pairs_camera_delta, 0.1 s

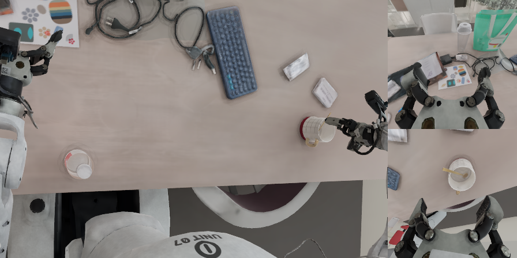R 444 6 1017, -42 -10 90, 75 53 40, 120. L -300 -188 557, 6 -97 23, 90 16 41, 120. Camera 877, 42 5 -91

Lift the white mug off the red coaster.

R: position x=+6 y=+5 z=+6 rotation rx=-1.6 ry=+0.0 rz=-0.2
